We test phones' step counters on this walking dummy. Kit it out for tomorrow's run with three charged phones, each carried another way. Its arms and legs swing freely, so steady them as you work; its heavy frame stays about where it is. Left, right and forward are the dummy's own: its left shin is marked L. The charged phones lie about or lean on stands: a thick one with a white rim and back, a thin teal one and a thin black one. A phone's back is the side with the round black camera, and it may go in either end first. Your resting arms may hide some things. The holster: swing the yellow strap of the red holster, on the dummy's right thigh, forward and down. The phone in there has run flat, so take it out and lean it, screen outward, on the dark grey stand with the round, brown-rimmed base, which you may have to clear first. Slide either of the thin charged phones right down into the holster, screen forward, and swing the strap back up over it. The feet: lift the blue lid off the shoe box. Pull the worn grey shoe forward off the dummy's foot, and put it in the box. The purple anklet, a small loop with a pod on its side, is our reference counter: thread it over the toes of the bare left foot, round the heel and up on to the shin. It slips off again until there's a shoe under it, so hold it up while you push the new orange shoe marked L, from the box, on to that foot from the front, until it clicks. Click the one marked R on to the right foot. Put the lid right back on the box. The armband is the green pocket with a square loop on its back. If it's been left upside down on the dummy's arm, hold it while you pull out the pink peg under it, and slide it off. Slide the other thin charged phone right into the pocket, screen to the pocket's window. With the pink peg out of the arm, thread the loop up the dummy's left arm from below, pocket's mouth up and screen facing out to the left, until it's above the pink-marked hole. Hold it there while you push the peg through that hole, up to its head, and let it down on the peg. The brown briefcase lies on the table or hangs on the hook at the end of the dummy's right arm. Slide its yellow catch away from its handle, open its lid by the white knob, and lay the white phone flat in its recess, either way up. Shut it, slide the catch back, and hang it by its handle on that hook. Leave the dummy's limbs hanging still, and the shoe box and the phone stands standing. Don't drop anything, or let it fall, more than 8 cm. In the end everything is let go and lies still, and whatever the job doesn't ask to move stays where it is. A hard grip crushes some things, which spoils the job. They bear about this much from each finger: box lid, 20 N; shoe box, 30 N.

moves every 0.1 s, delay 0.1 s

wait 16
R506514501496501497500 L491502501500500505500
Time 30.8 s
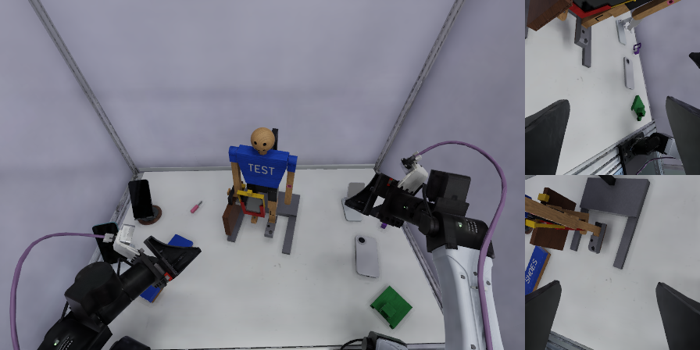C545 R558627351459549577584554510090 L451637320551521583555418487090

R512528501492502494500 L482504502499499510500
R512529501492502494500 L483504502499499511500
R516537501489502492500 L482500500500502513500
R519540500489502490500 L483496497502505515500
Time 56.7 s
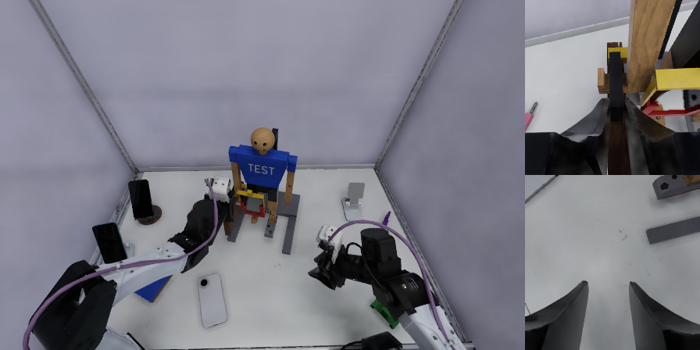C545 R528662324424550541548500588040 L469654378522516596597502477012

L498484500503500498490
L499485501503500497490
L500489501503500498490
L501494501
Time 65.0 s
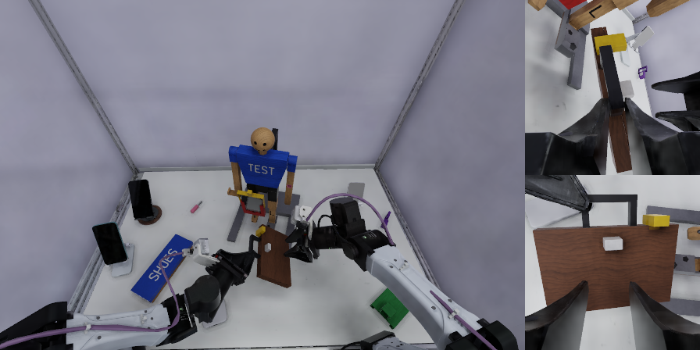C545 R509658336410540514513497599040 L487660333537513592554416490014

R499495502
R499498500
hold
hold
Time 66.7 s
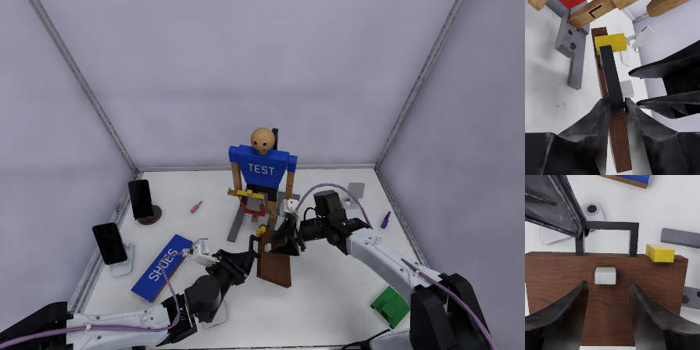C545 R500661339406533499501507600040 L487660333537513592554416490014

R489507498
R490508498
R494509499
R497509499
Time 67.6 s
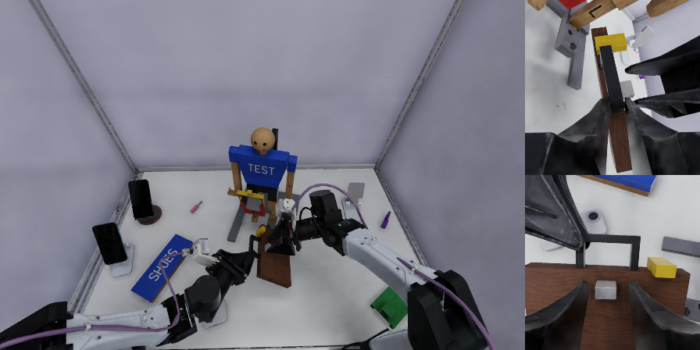C545 R497661339405532497499506600040 L487660333537513592554416490014

R500507499
R500503501
R500501501
R500499501501500500494
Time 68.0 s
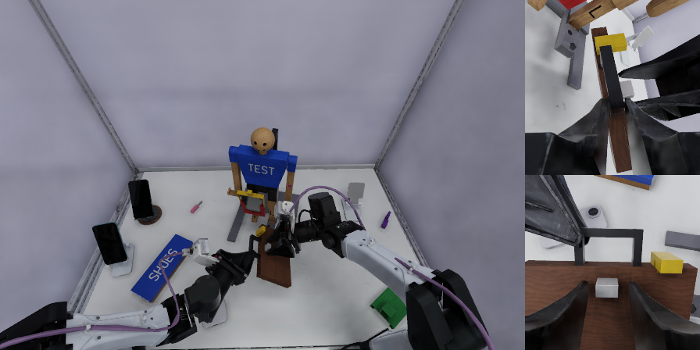C545 R497663339406533498501508600040 L487660333537513592554416490014

R500499500501500500494
R500499500500500500488
R500499499500500500488
R500499499500500501488
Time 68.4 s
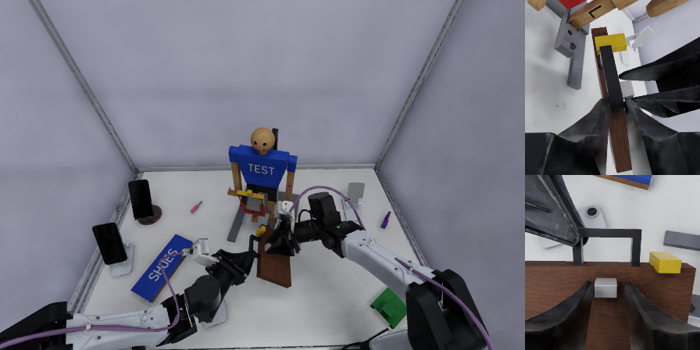C545 R497663339406534499501508600029 L487660333537513592554416490014

R500499499500500500488
R501499500501500500488
R501499501501500500489
R501499501501500500494
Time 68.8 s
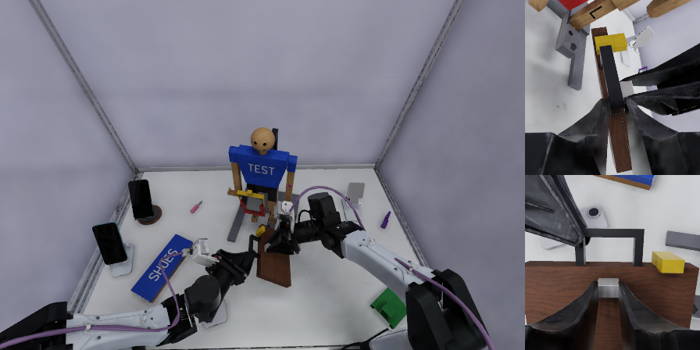C545 R496664339406533498501509600020 L487660333537513592554416490014

R500499500501500500494
R500499500501500500494
R500499500501500500504
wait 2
L500500500500500499518
L500500500500500499518
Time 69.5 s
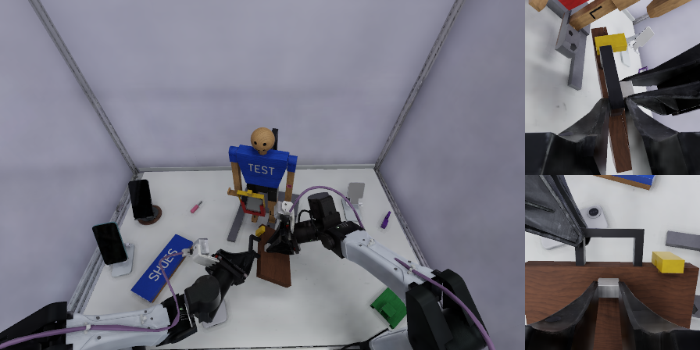C545 R496664339406533498501509600020 L487660333537513592554416490014

L500500500500500500516
R500498499 L499505500
R500498499 L499507500
R500498499 L499507500
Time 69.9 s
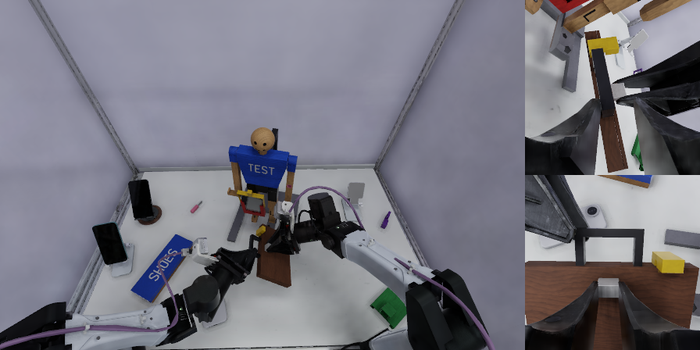C545 R497664339406534499502508600020 L487658333537510592552415489030

R500498499 L499507499
R499498499 L493506486
R500498499 L487504472498500502500
R500498499 L487505472498500502500
L481510475491499501510
L475525485483495504510
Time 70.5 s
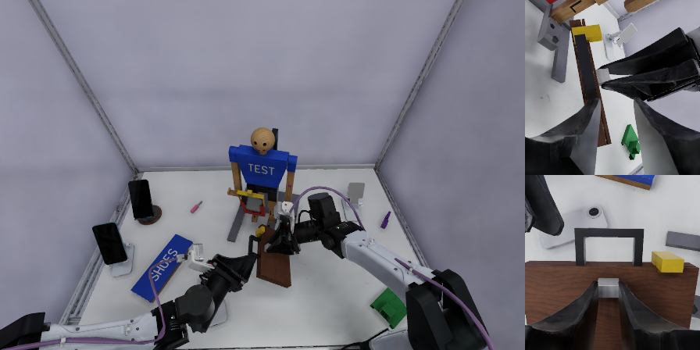C545 R496664338406533498501508600020 L487652325541507591547413486032

L472539492475494507507
L475539496471494507500
L478539499470494506500
L478542500468495506500
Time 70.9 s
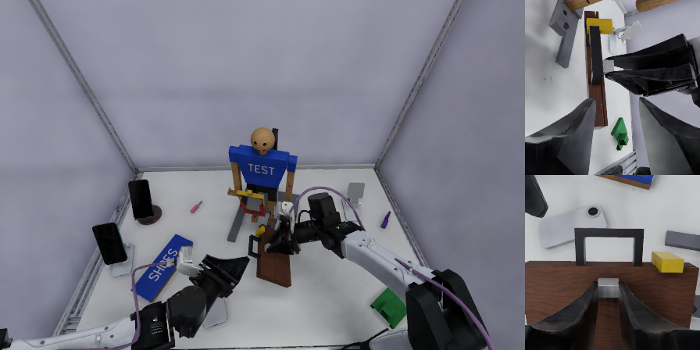C545 R496664339406534498501508600020 L482652323539521590542409503040

L477544498468496506500
L478541496467497505500
L480537495467498504500
L482534495467498502500
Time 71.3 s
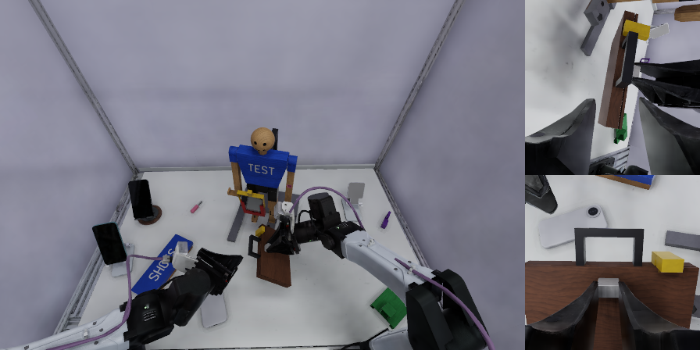C545 R496664339406534498501508600020 L477657325535543583540413528040

L484535495467498502500
L486537494467499502500
L488536494466499502500
L489532495467499501500
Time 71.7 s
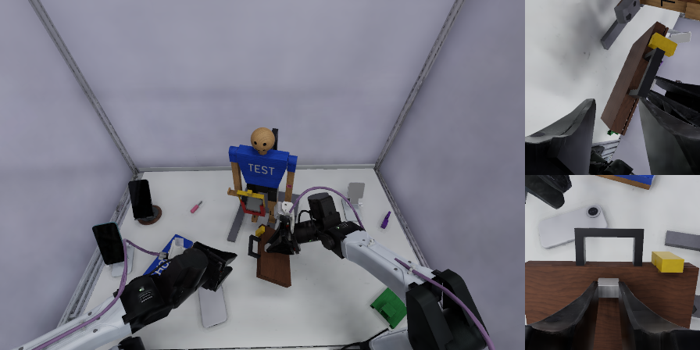C545 R496664339406534498501508600020 L473661327534562571534421551040

L491529496467499500500
L492528496467499499500
R495506496500501496500 L494528496466499499500
R491513491500502491500 L495526495466499498500
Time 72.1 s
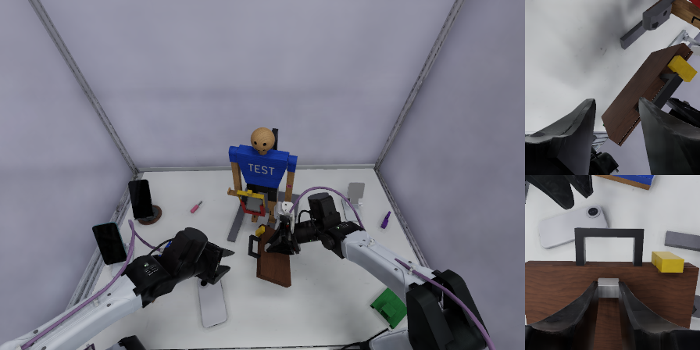C545 R497664339406534498501508600020 L471665330535577554529436571040

R486522486499504485500 L496525496466499498500
R484529482499505480500 L496524496467499498500
R485535483499507477500 L497523496466499498500
R487537486499509475500 L497522495466498497500
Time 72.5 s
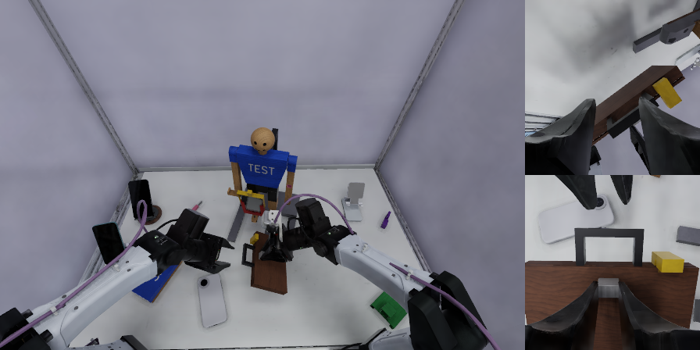C545 R491669333411545498501506600020 L470669335537586534524456586040

R488537488499511475500 L497521495466498497500
R489536491499512475500 L496520493466498497500
R493528499499511481500 L496516489472499498500
R493525504499511483500 L495514486476499498500
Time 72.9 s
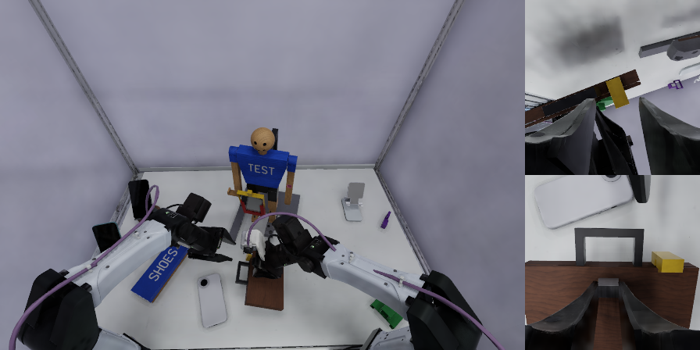C545 R487678324423564501504504600020 L471672340540590514519477595040

R493520505500510485500 L495512483479500499500
R491517505500509487500 L495511485481500499500
R490516502500507488500 L495512487482500500500
R494512503500506491500 L494512485484500501500
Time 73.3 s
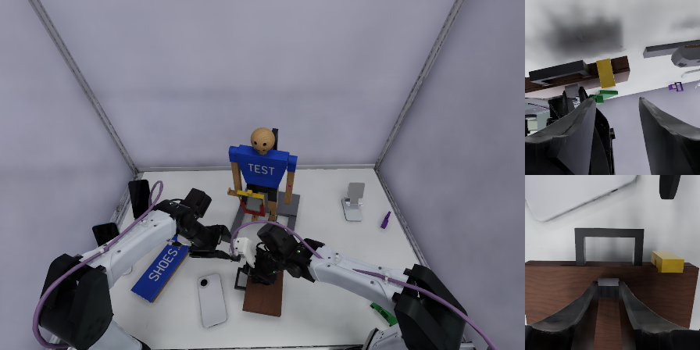C545 R486684322433574505510503599020 L471673341543590504517487598040

R495510505500506492500 L494511484487501501500
R495509506500506493500 L494509484489501501500
R493509505500506493500 L494509485490501501500
R492510503500505493500 L494509486490501501500
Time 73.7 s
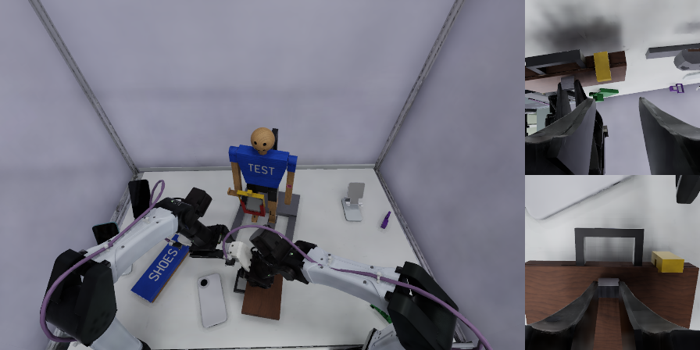C545 R485686321438578507512501599020 L471674341543590501517491598040

R493511502500505493500 L494509486490501501500
R494510503500505494500 L494509487491501501500
R495507505500504496500 L496507490493501501500
R496505506500504497500 L498504493496501501500
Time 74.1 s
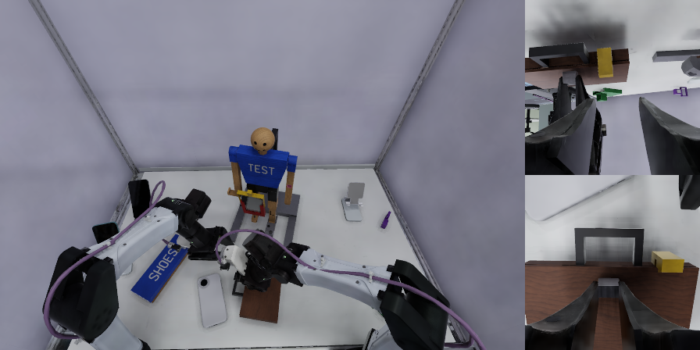C545 R484688320442581507514501599020 L470675339543590495517497598040

R496503507500504498500 L499502495
R496503507500503498500 L500501498
R496503507500503498500
R496503507500503498500
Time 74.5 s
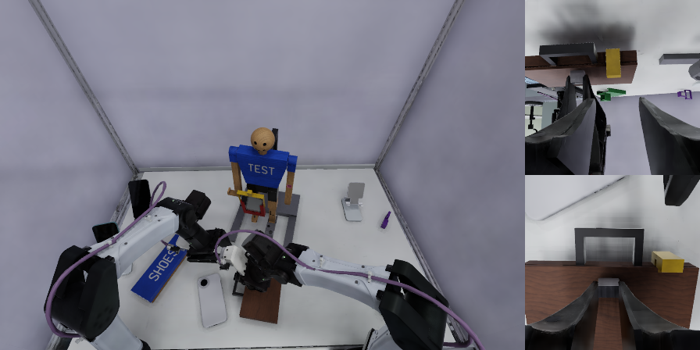C545 R484689320443582508515501599020 L469676337543590492518500598040

R497503505500503499500
R499502503
hold
hold
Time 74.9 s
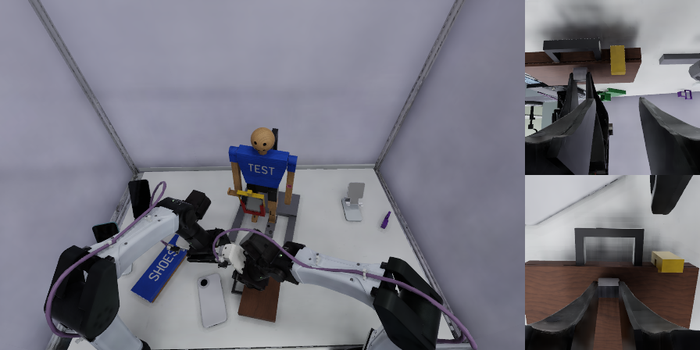C545 R483689321445583509517501599020 L469676337543590492518500598040

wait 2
R499510500501500501500
R500519500501500503500
R501525500502500503500 L497510493
R503528499 L495519485
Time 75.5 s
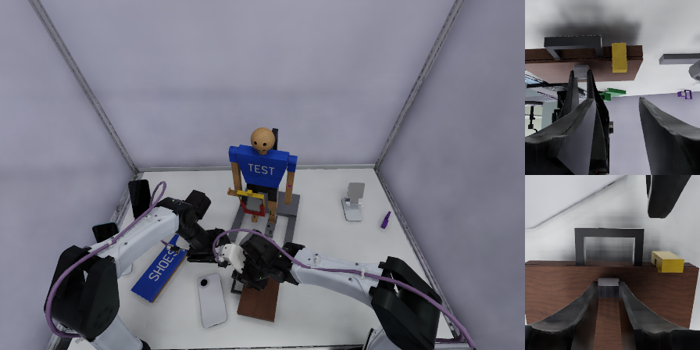C545 R483691322444582510518500598020 L469676337543590492518500598040

R501522499 L499528484
R499515501501500503500 L505525489
R498511501501500503500 L511517500505499498500
R500509500 L510509504505499498500
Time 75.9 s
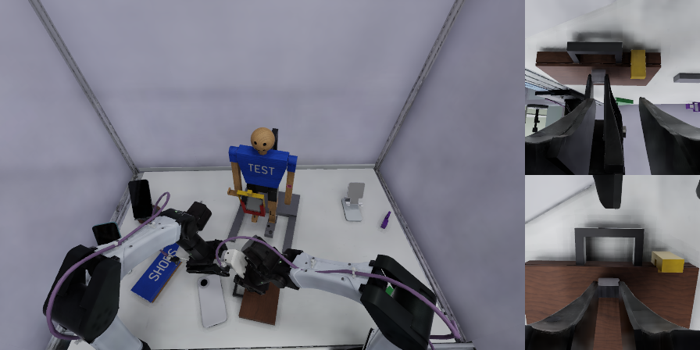C545 R483697322443582510518500598020 L469685332542590488519504598040

R501508499 L510507507504498499500
R503507498 L510506509502498499500
R503507497 L510507509
R503507497 L509507509
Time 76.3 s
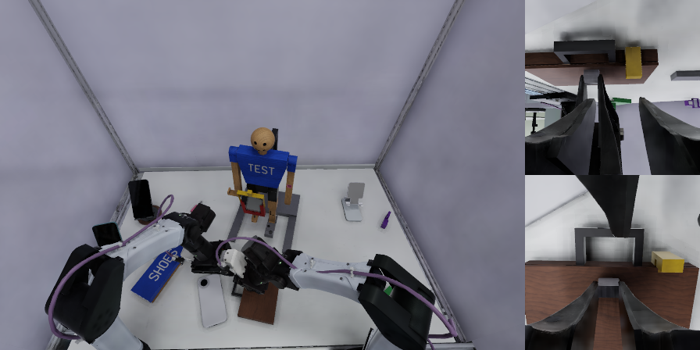C545 R482697322443581511518499598020 L472687333543590491519501598040

R503507497 L510503511
R503506497 L511499512503499499500
R503505496 L510498512503499499500
R503502496 L507498510503499499500
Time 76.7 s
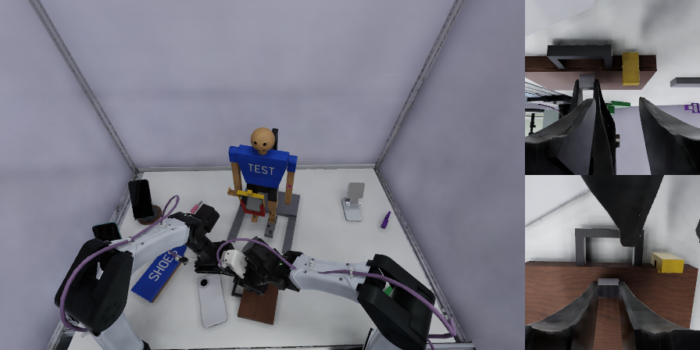C545 R482698322442580511518499598020 L473689334542590490519502598040

R503499496 L505498508
R503499496 L504497506
R503499496 L504497506
R504500497 L504497506
R504500497 L504497506
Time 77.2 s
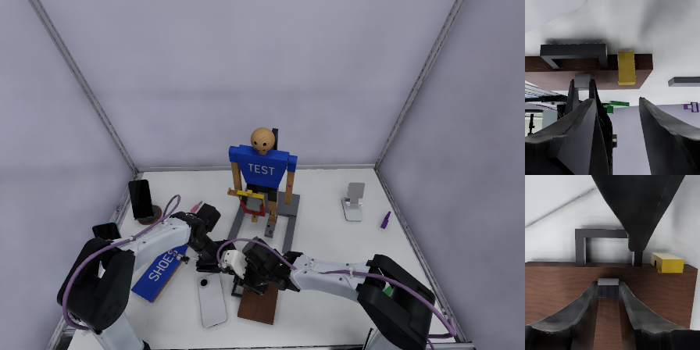C545 R482698322441580511518499598020 L474689335543590491518501598040

R504499497 L503497505
R503500496 L502498504
R503500497 L500500502
R503500497
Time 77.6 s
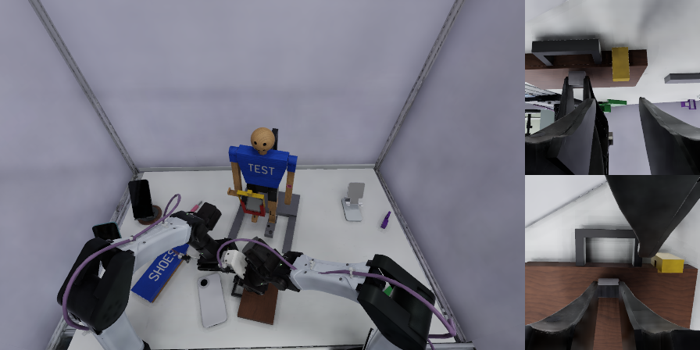C545 R482698322441580511518499598020 L475688336544590493518500598040

R503500497
R503500497
R503500497
R502500499
